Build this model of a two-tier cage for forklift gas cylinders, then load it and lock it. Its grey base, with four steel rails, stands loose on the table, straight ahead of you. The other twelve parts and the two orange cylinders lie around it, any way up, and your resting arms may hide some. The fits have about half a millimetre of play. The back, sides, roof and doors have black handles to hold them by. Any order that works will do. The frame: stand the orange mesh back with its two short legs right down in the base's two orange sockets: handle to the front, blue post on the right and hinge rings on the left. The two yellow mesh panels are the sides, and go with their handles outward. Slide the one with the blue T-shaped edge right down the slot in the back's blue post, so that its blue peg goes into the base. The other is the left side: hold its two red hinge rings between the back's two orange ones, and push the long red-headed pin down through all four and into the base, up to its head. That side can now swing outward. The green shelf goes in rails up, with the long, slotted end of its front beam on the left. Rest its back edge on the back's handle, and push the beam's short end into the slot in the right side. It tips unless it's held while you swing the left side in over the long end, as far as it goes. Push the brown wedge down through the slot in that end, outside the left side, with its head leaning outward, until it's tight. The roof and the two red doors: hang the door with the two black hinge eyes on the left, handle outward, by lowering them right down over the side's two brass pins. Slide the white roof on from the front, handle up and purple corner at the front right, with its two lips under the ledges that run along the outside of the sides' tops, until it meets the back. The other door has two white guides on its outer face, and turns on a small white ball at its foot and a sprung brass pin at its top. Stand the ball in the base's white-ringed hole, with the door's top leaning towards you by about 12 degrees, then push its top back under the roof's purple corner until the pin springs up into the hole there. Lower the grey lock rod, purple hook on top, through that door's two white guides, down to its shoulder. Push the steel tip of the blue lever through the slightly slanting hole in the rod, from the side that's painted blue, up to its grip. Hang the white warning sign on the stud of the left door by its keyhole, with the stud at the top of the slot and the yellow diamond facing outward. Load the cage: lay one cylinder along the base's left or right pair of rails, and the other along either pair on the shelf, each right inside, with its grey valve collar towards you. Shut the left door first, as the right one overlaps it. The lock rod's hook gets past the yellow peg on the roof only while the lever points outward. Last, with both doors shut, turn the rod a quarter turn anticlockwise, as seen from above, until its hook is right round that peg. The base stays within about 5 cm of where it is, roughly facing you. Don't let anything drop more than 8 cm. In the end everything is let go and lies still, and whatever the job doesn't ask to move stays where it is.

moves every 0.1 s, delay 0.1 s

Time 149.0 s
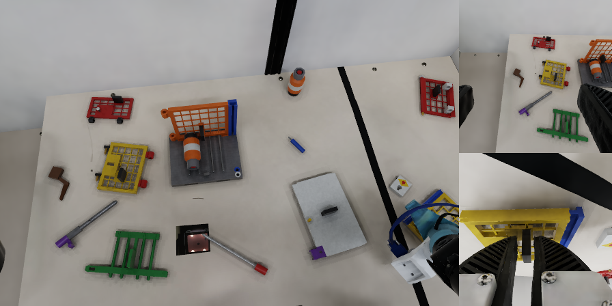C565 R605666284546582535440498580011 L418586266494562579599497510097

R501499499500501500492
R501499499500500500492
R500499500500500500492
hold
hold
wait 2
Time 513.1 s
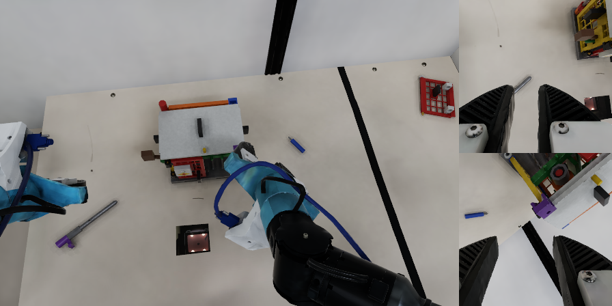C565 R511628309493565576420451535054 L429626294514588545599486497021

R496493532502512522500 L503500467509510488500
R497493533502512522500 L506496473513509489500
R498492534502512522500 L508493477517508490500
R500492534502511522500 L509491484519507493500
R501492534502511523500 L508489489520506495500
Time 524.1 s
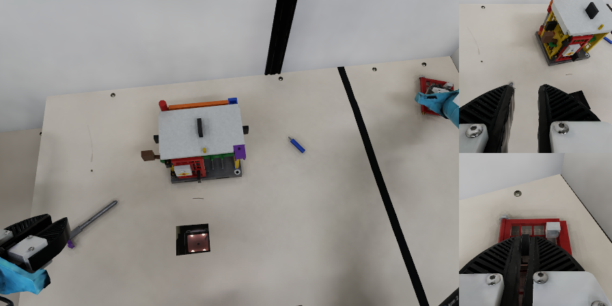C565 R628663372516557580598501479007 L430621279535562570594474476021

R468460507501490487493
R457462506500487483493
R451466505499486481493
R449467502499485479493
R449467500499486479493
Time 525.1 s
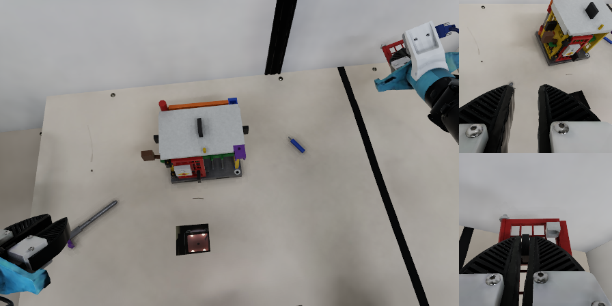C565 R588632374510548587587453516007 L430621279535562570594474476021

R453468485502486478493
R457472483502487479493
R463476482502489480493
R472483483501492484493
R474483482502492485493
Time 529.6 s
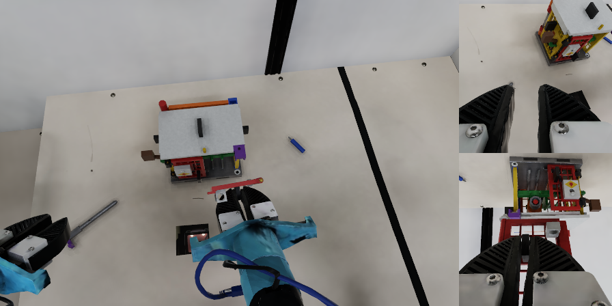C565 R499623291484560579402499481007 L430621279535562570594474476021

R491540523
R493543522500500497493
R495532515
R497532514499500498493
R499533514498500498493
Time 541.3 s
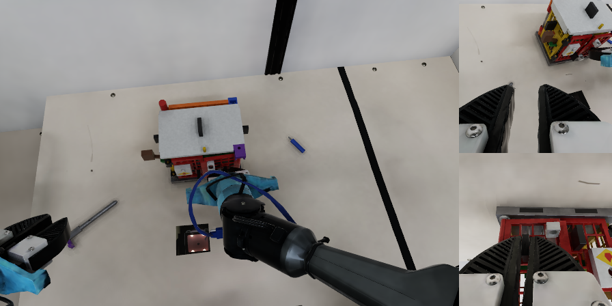C565 R495656312490580560401500484007 L430621279535562570594474476021

R499501501495499499493
R499501500497499499493
hold
hold
hold
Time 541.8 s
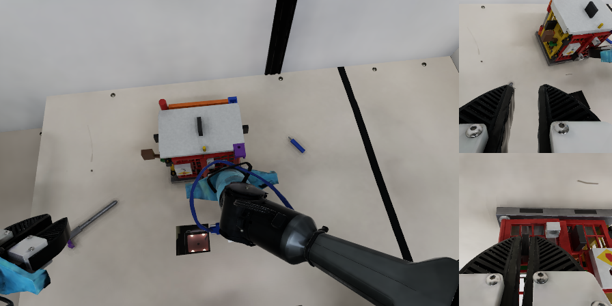C565 R495656312490583555401500483007 L430621279535562570594474476021

hold
hold
hold
hold
R499501499501501500493
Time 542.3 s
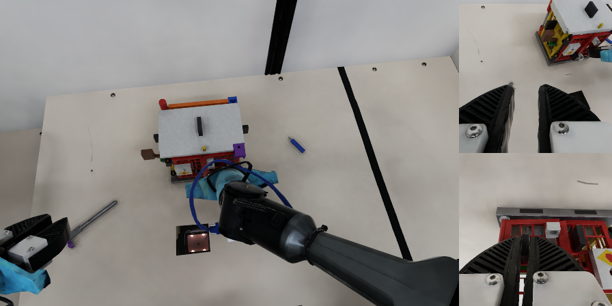C565 R495656312490583554401500483007 L430621279535562570594474476021

R498500499501503500493
R498500499501505500493
R499500500501506500493
R499500500501505500493
R500500500501503500493
R500500500501502500514
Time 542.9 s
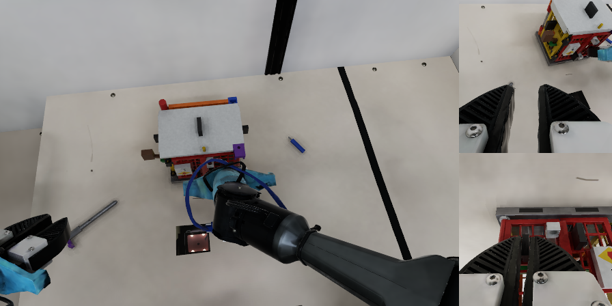C565 R495656312494583555401500488007 L430621279535562570594474476021

R500500500501501500514
R500499500501501500511
R500496500
R500495500
R500496500
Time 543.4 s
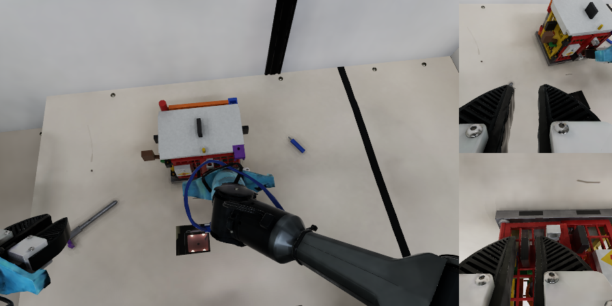C565 R495658312495583556401501490017 L430621279535562570594474476021

R501496499
R501497499
R501497500
hold
hold
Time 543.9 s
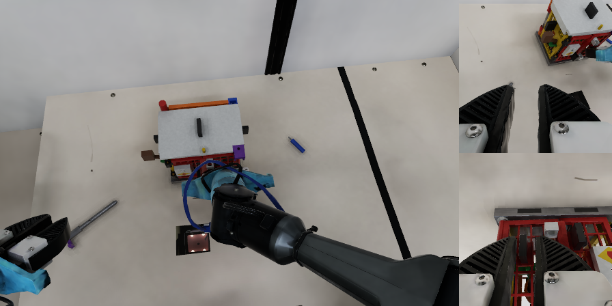C565 R494657312494582556401500489017 L430621279535562570594474476021

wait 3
R501498494 L498504501499502503500
R502496489 L496508502497503505500
R505492481499502501500 L492515503495507509508
R509490475498504502500 L487522504493511513508
R519491479496510504500 L483525505492514516511
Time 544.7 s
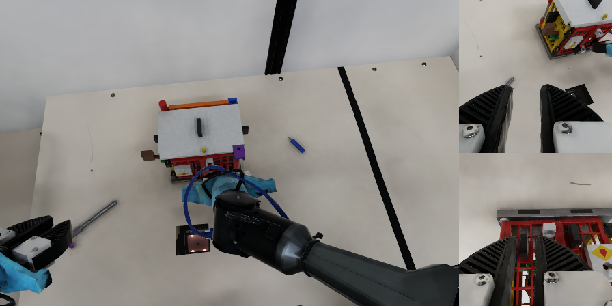C565 R495654308493582556401499489017 L429626279536568564593477472028

R527493485494516506500 L481527505492516518507
R532496490493520508500 L480527505492517518511
R536498494492523509500 L479528506492517518508
R536499494491524510500 L478527506493518517511
R535499493491524510500 L478527506494518517507
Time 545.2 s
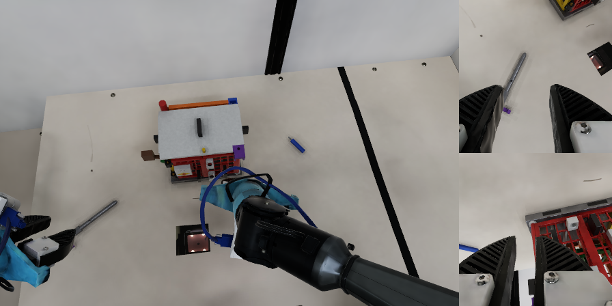C565 R505651303497585552401490511017 L423637279535582546588488455043

R533500490491523510500 L479526506494519516510
R531500489492523510500 L479526506494520516507
R530500487492523511500 L480525507494520515510
R528500487491524511500 L481523507495519514507
R526500486491524511500 L484517506497515512506
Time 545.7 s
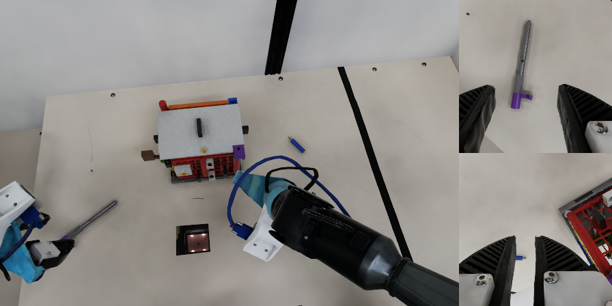C565 R518649300499590544412479542017 L416649280529592527575496434058

R525500484491524512500 L487512506498512509500
R523501483492523512500 L491506506500507506500
R521501482492523512500 L494502506501504504500
R518500482492523512500 L495499506502502503500
R517500482492523512500 L496498506502501503500
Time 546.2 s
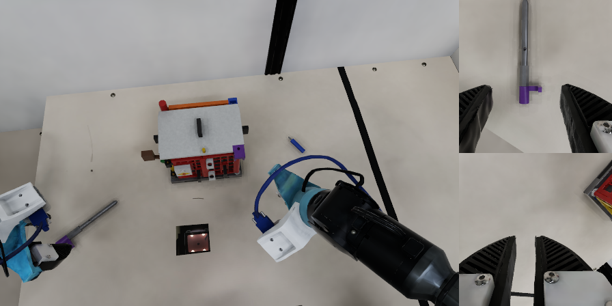C565 R528648294497594535433473569017 L414654280526595520567497425062

R515500481492523513500 L496498506502501503500
R513500480491523513500 L496498506502501503500
R511499480491523514500 L497498504501501503500
R509499480492523514500 L498499502
R507499481492522514500
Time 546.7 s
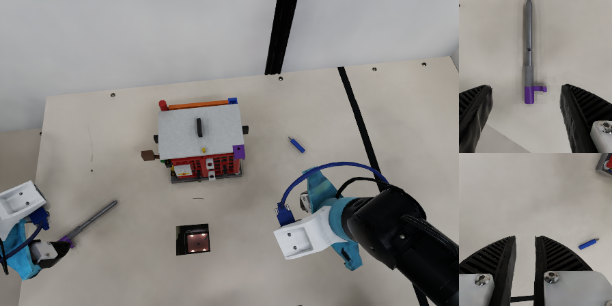C565 R534647287491596527463471588018 L413654281524595521565500424062

R505498481492522514500
R503497484492522514500
R501497487492522515500
R499496492493522515500
R497494495493522515500
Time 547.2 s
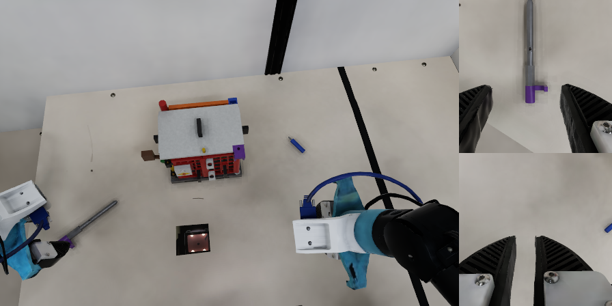C565 R537646281480595523499477597018 L413654281523595521565500424062

R496492497493521516500
R496491499494521516500
R496490500494521517500
R495490501495521517500
R495488502495521517500
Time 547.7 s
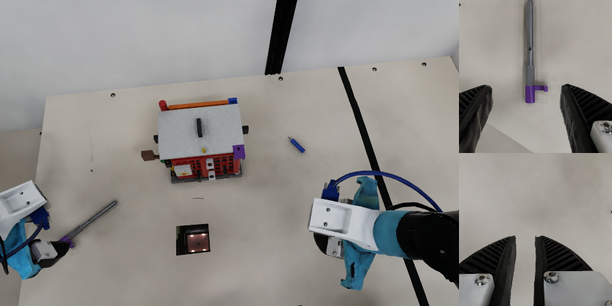C565 R537642281469592524529485595018 L413654281523595521565500424062

R494487503496520518500
R495485505496520518500
R495484506496520518500
R495482508497520518500
R496481509498520519500
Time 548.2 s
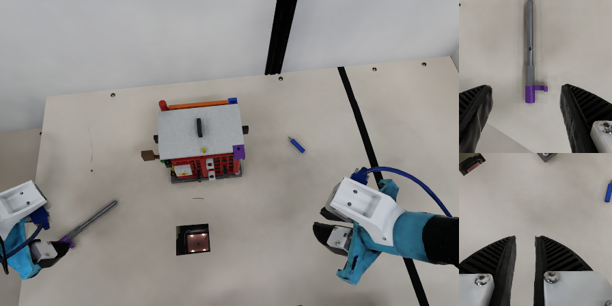C565 R536637283457585530556499583018 L413654281523595521565500424062

R497480510499519519500
R497479511499519520500
R498477512499518520500
R499477512500517518500
R499482509500513514500
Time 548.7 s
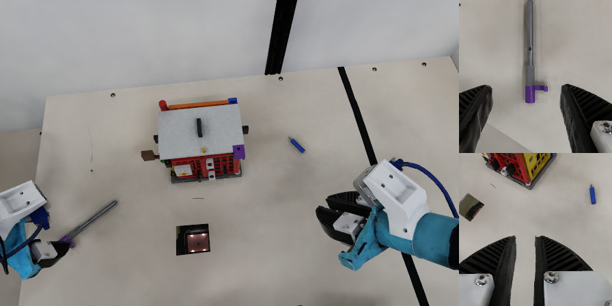C565 R536629287448574543575515565018 L413654281523595521565500424062

R499485508501510512500
R500487507501508511500
R500487506501507510500
R499488506501506508500
R499489505501505507500
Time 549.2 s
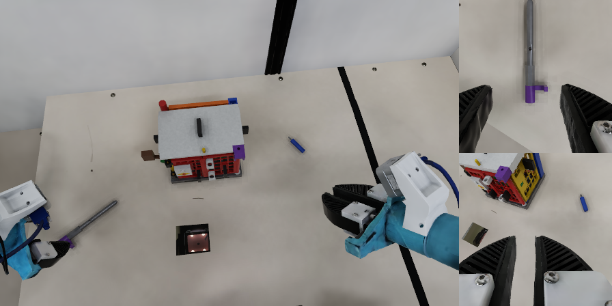C565 R537624290445566552580525554018 L413654281523595521565500424062

R500490505501506507500
R500489505501506508500
R500491505500505507500
R499493504500503505500
R499495502500502503500
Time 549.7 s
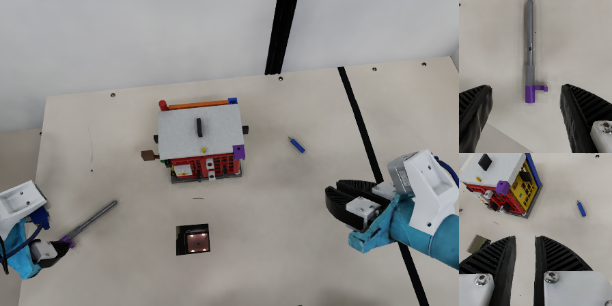C565 R538621292445562556582530548018 L413654281523595521565500424062

R498496502
R498496502
R499497502
R499497501
R498498501
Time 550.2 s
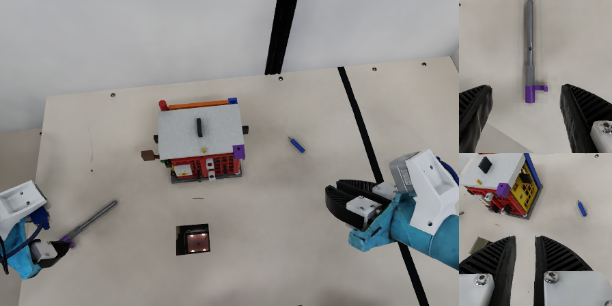C565 R537620292444561556582532547018 L413654281523595521565500424062

R499498501
R500499501
hold
L501504501500500499493
L503509502500500499493
L505517505500500499479
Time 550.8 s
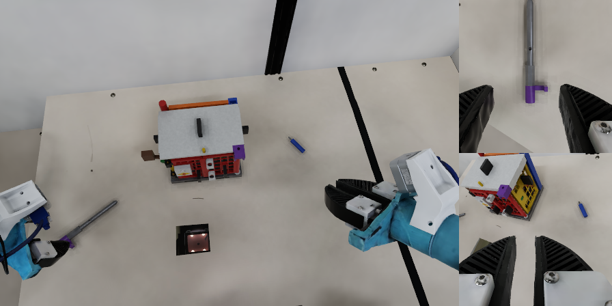C565 R537620292444561557582532547018 L412654281523595521566501425056

L507524506500500499482
L507520503500500499490
L507519501500500499491
L507518501500500499492
L507518501500500498495
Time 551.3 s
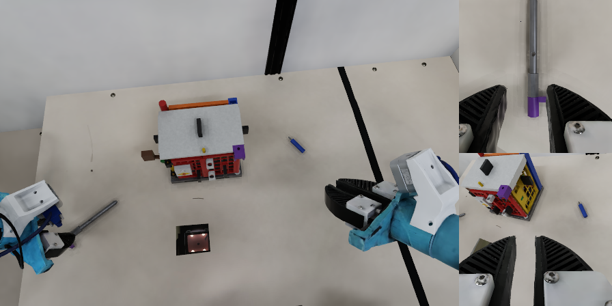C565 R537620292444561557582532547018 L414661284522595521566501425033

L506513500
L505511500
L505511499
L505512499
L506512498
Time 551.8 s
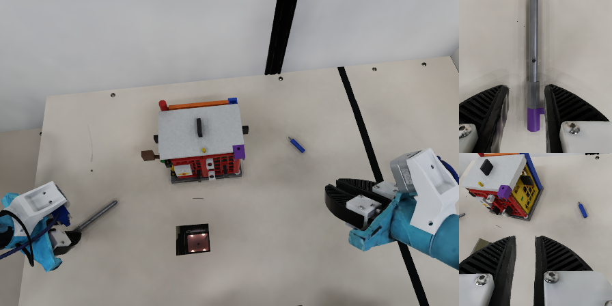C565 R537620292444561557582532547018 L415665285523595522566501425031

L505510498
L505509498
L505509498
L504507498
L504505497
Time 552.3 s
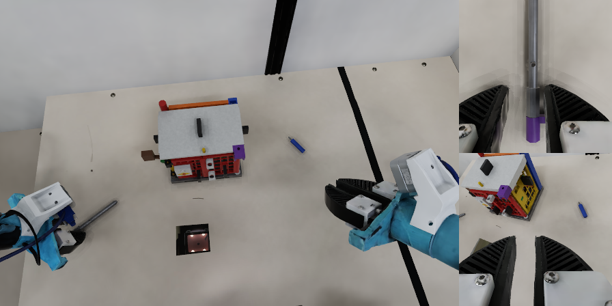C565 R537620292444561557582532547018 L416668286523595522566501425031

L503504496
L503503496
L503503496
L503503496
L503503497
L502502498
hold
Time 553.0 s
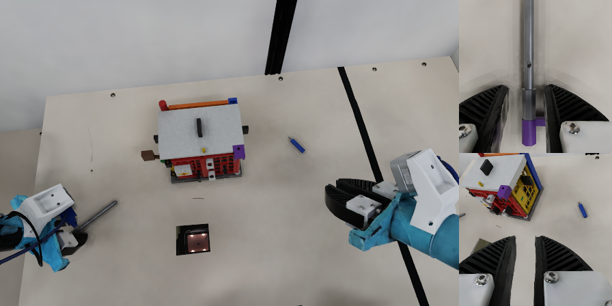C565 R537620292444561557582532547018 L416669285524595521566500425031

hold
hold
L500500500500500500469
L500500500500500500469
L499500500500500501483
L499500500500500501488
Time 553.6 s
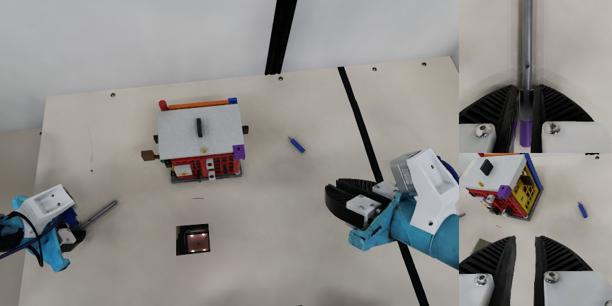C565 R537620292444561557582532547018 L417669285524595521566500425013

L500500500500500500488
L500500500500500500488
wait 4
R503504502500499497500 L500494500
R507507504501499494500 L500488500
R515514508502499487500 L504478503501497499490
R522520513502499480500 L506468508502495497490
R528522517503499476506 L514465515504490492490
R531521520505499474506 L520466520505486489490
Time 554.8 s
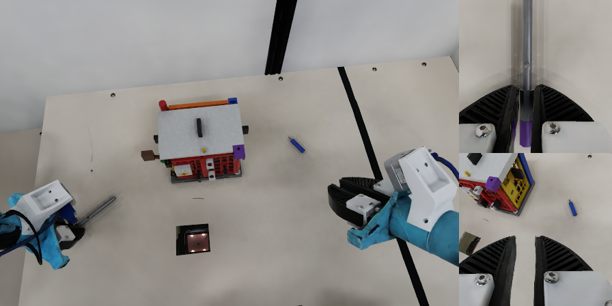C565 R541624294451566557585520549018 L418664286524594523569500427013

R530517521506498474507 L525467524505482486490
R528513523508496474505 L528467527505480484490
R526508525509495474507 L529466527505480482490
R523504526510494475505 L529465526505481482490
R520500527512493475506 L528463526505481481490
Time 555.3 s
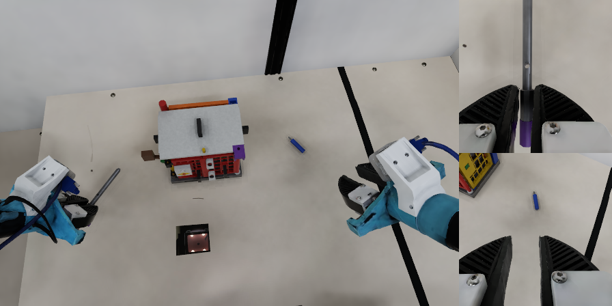C565 R551631303474575561582485555027 L429654296535587535584487448013

R517496527513492476505 L528461526505481481490
R512492528514491477506 L527460525505482480490
R508489529514491478505 L526458525505482480490
R503486529515489478506 L524457524504483479490
R499484529515489479505 L524456523504483479490
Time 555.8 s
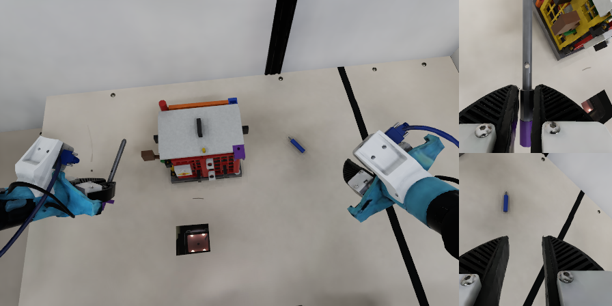C565 R554629311486571569567456559033 L439644303545577545588467467013

R494482529516488481506 L524455522503484478490
R490480528516487482505 L524454520503485478490
R485479526517486483506 L523453519502485478490
R481478525517485483500 L522452517502486477490
R476477523517484484506 L521451516502487477490
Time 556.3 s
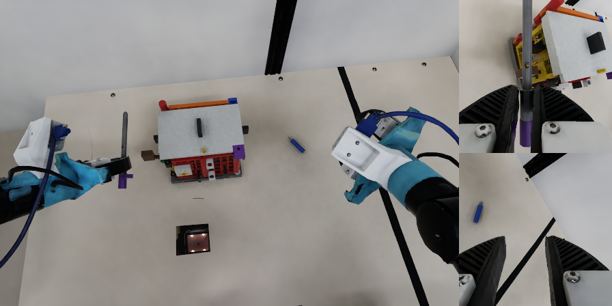C565 R550623322488558581540428558039 L450631311555562556579440488013

R472477521517483485500 L521450514501488476490
R467476517517482486505 L520449513501488476490
R464477515517482487500 L519449511500489476490
R461477511517481488506 L518450510500490476490
R458477509517481489505 L517451508500491477490
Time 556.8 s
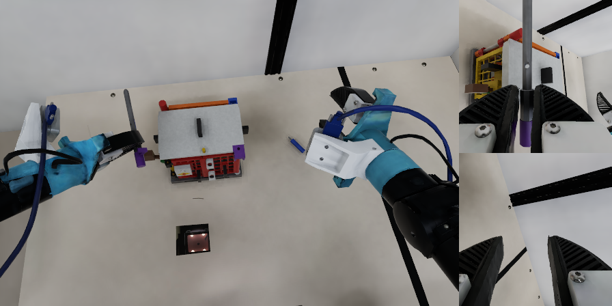C565 R539617328478546586515414549044 L457618315561548563560420502013

R456478505517480489506 L512458506501493482490
R455480502516480490500 L509464505502495486490
R467485501512485494500 L504472503503497491490
R466486497511485495500 L502478502503499495490
R461486494511483495500 L500481501504500497490
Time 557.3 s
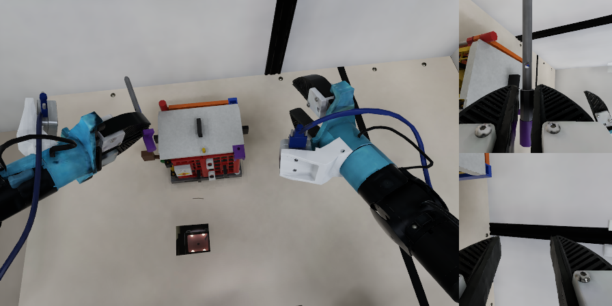C565 R524611329463533587493406533049 L461610317564538567543410509013

R467488494509486496500 L500481501504500498490
R464489491510485496506 L500482501504500499490
R461490488510483496506 L500483501504500499490
R465491489509485496500 L500486500503500499490
R463492486509484496500 L500491499
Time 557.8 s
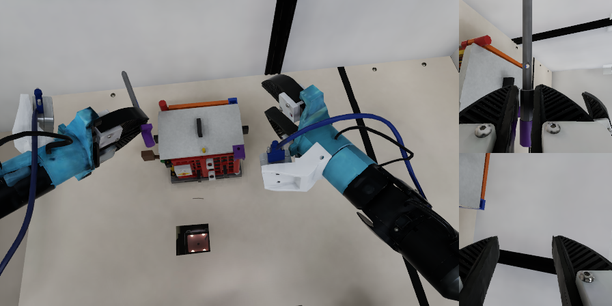C565 R511608326448527581481404519052 L461607318563536569542410508013

R461492483510482496500 L500495500
R465493484509484497500
R464494480509483497506
R462494477509482497506
R466495478508484497505
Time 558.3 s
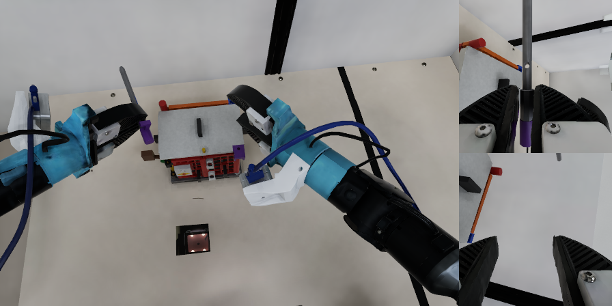C565 R498606321434522572474404505055 L461605318563534569542409507013

R466496475508483497505
R466498473508482497500
R469498474508483497500
R472499474507484497500
R476499477506486498500
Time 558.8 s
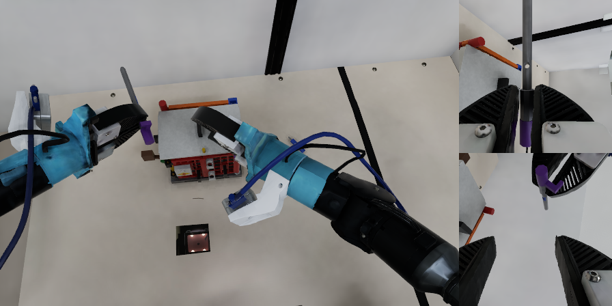C565 R485605312421519558470405490059 L461605317564534569541409507013

R479500479505488498500
R483500482504490499500
R486500484503491499500
R489500487503493499500
R490500488502493500500
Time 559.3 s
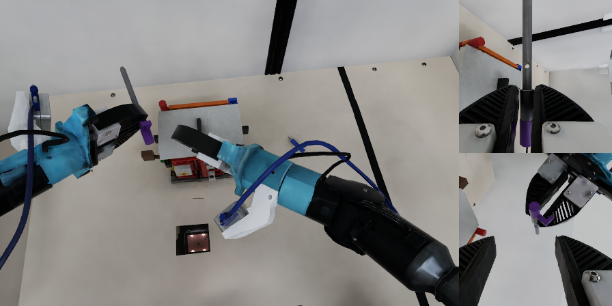C565 R479606305415518549469407481059 L461605317564534569541409507013

R490500489502494500500
R490500488502493500500
R490500488502493500500
R491499489502494500500
R493499492501496500500
